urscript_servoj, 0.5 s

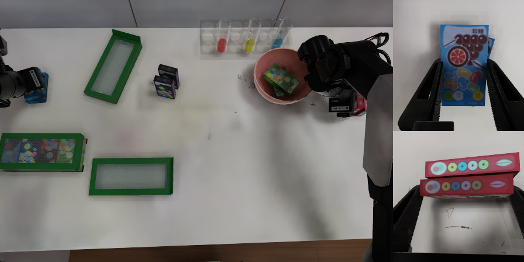R joints 9 146 -120 62 -48 111, 459 -386 30, 12 -73 -67, -96 9 -27, 88. L joints 10 130 -94 19 5 -8, 510 432 34, 51 17 -84, 32 -95 0, 45. Camera 183 14 622, 30 -1 -95, -2 -100 0
servoj([0.1504, 2.5432, -2.1026, 1.0907, -0.8357, 1.9370]) # right
rq_move(27) # right
servoj([0.1685, 2.2712, -1.6430, 0.3261, 0.0857, -0.1368]) # left
rq_move(138) # left

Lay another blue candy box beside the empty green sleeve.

rq_move(39) # right
servoj([0.1376, 2.2049, -1.6434, 0.4009, 0.0979, -0.1584]) # left
rq_move(150) # left
